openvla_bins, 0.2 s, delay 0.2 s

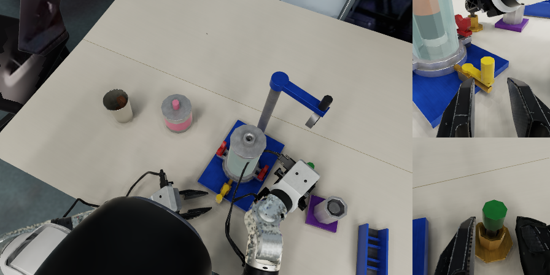R 220 75 667, 66 -45 61, 71 64 -29, 32. L -4 136 644, 96 -12 24, 21 89 -39, 27. Camera 697, 0 -40 -92

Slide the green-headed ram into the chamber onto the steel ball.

129 127 130 128 128 128 98 128 128 128 128 128 128 85
